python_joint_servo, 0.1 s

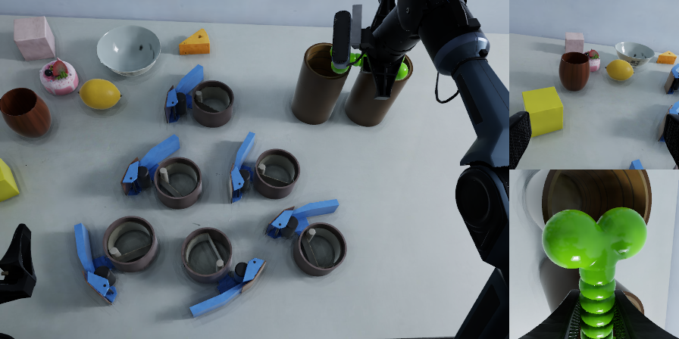R joints 8 119 -110 -5 64 -77, 504 -248 175, 42 -1 -91, 91 -5 42, 23. L joints -2 -1 -1 3 21 -9, 177 306 173, 97 4 -23, 6 -99 10, 100. Camera 8 5 704, 46 -8 -88, -2 -100 9
right.servo_j([0.135, 2.078, -1.921, -0.081, 1.115, -1.352])
right.gripper.move(0.023)
left.servo_j([-0.036, -0.017, -0.014, 0.051, 0.373, -0.161])
left.gripper.move(0.100)

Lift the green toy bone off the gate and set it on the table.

right.servo_j([0.202, 1.925, -1.730, -0.222, 1.087, -1.017])
right.gripper.move(0.012)
